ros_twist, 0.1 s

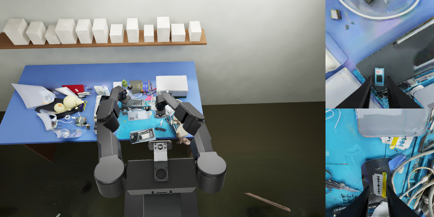R 534 -18 23, 0 0 -100, 100 6 0, 26. L 640 246 36, 14 0 -99, -58 -81 -8, 24. Camera -186 13 1287, 52 -3 -85, -5 -100 1

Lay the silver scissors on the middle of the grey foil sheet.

right_twist: {linear: {x: -0.007, y: -0.001, z: 0.059}, angular: {x: -0.03, y: -0.01, z: -0.50}}
right_gripper: {position: 0.026}
left_twist: {linear: {x: -0.001, y: 0.002, z: 0.027}, angular: {x: 0.03, y: 0.01, z: 0.01}}
left_gripper: {position: 0.023}
